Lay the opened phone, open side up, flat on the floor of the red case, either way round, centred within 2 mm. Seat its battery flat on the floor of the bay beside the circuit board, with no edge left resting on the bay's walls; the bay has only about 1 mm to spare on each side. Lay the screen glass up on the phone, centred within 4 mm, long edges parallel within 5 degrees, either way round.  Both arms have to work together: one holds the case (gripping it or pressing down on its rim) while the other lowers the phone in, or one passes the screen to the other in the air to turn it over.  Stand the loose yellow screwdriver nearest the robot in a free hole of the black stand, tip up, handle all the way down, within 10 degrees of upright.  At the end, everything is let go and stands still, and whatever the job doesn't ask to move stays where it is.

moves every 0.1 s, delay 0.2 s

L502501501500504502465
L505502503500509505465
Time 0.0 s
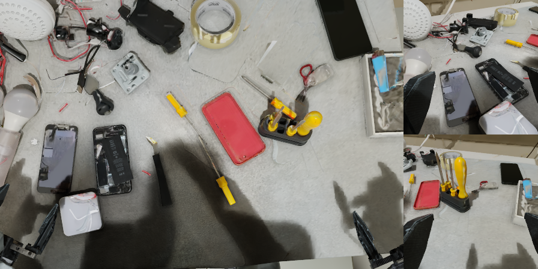C580 R571669254464525590593502537083e556679191 L433673257537525589593498462082e447683193

L507504504501514509479
L508505505501517511500e483488496
L509506505501519512500e480485495
L511504506501521511500
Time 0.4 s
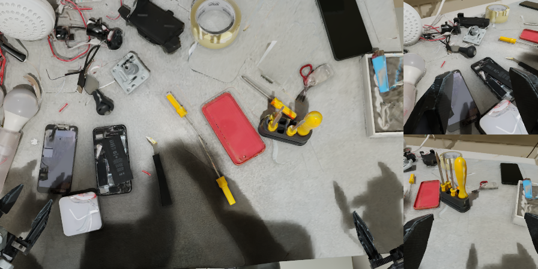C580 R571669254464525590593502537083e556679191 L435675258547528584586505450048e444682194

L511503507502520511500
L510505506501520511500
L509507505501520512500e481485507
L509507505501520512500e479482507
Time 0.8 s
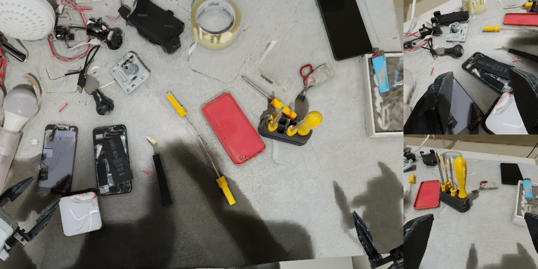C580 R571669254464525590593502537083e556679191 L439676260562535570570516430048e437677195

L510505505502521512500
L510504506503520511500
L509505506502520511500
L508507505501519512500e483482515
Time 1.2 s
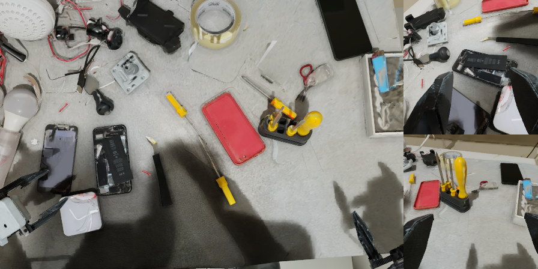C580 R571669254464525590593502537083e556679191 L442679262572544554548525416048e431672198

L508506505501519512500e483478516
L509504506502520511500
L509504507502520511500
L508505506502520511500
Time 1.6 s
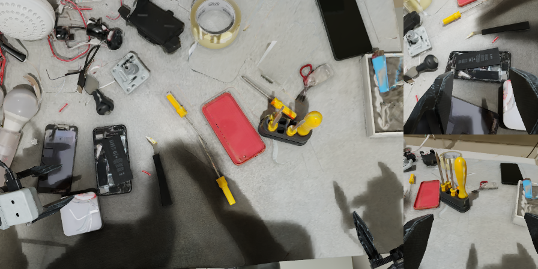C580 R571669254464525590593502537083e556679191 L445681264576555535522529407048e426667205

L507505505502520511500
L508505505502520510500
L508505505502520510500
L508506505501520511500
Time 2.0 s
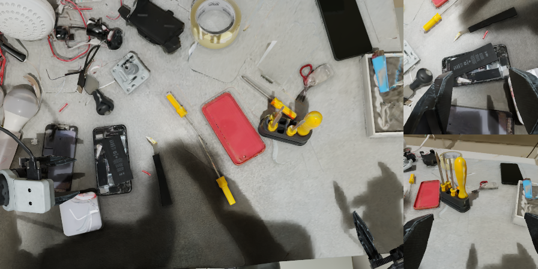C580 R571669254464525590593502537083e556679191 L448684266574565517494532405048e422661213

L507506506501519511500
L507506505501519511500
L506508505500519511500
L506508504500519511500
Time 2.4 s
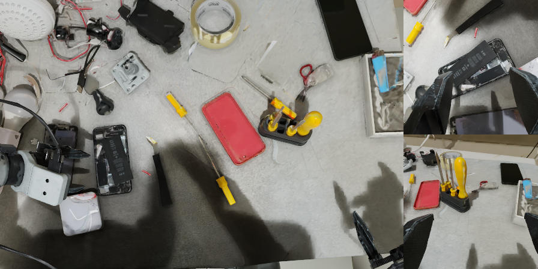C580 R571669254464525590593502537083e556679191 L451686269567575501467530411048e422655223

L505509504500519511500
L505510503499519511500
L504510504500519512500
L504511504499519512500
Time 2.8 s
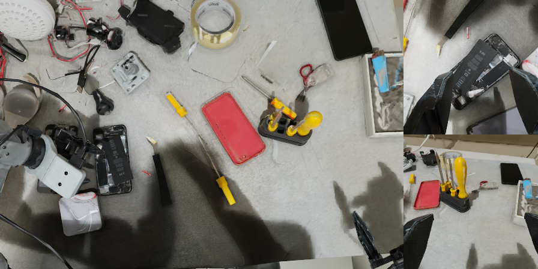C580 R571669254464525590593502537083e556679191 L455688271554583486442525423048e424650233

L501508502500512508500
L500507503500511508500
L501506505501511508500
L503502509503511507500
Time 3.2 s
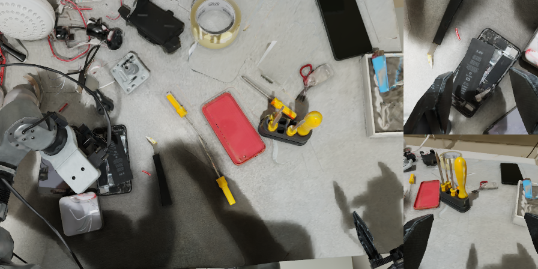C580 R571669254464525590593502537083e556679191 L456692271541588475426516435048e427646241

L501503507502510507500
L502502508503510506500
L503502509503510506500
L502501508503508505500
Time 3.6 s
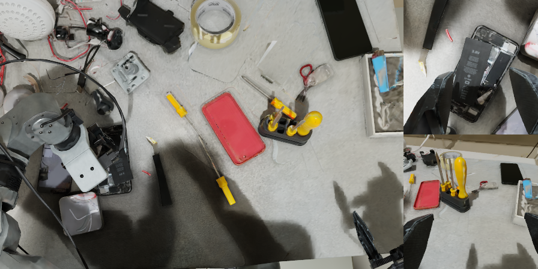C580 R571669254464525590593502537083e556679191 L458694272530591470416510447048e430646245

L502500508503507504500
L502500509503506504500
L502499509504506503500
L502499509504506503500
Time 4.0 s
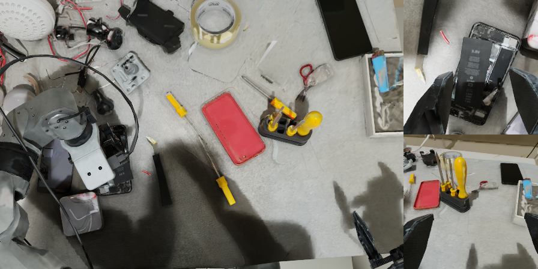C580 R571669254464525590593502537083e556679191 L459696273521592467411505455048e433645249

L502498509504506503500e509490509
L503498510504505503500e509488509
L501499508503503502500
L502501506502502500500
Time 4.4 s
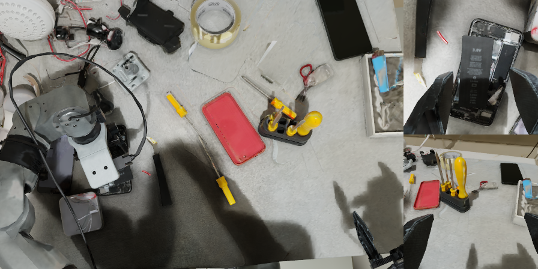C580 R571669254464525590593502537083e556679191 L459697274514593467407501463048e436645251

L503499508503502500500
L502500508503502501500
L502500508503502501500e508491506
L502500508503502501500e508489506
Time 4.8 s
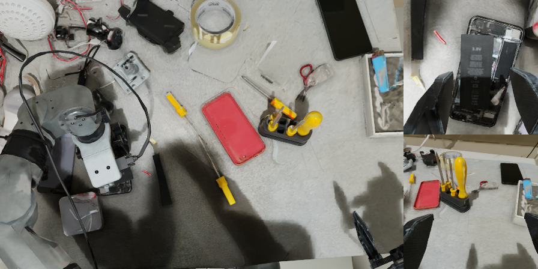C580 R571669254464525590593502537083e556679191 L459699274512593465406499466048e438644253

L500498507503501501500
L501497506
L502494508503499499500
L502493508504500499500
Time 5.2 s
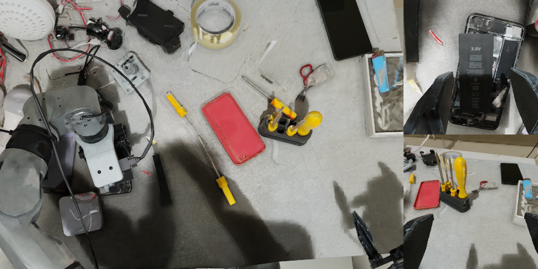C580 R571669254464525590593502537083e556679191 L459701274510593465406498467048e439642255

L502493509504500499500
L502494506503500499500
L501497504
L501498502
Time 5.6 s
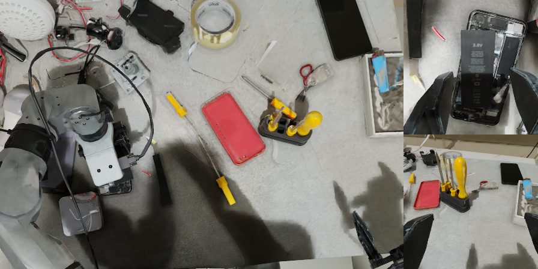C580 R571669254464525590593502537083e556679191 L460700275510594467406499467048e439642255

hold
hold
hold
hold
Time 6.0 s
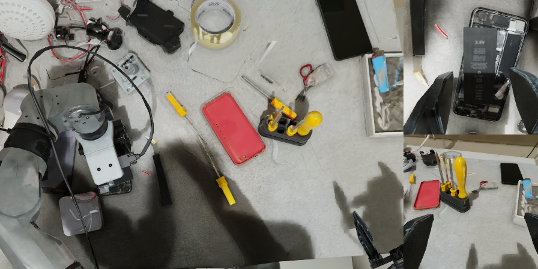C580 R571669254464525590593502537083e556679191 L460699276511594468405500467048e440642255

L500503500
L500506500
L499507500
L499507500
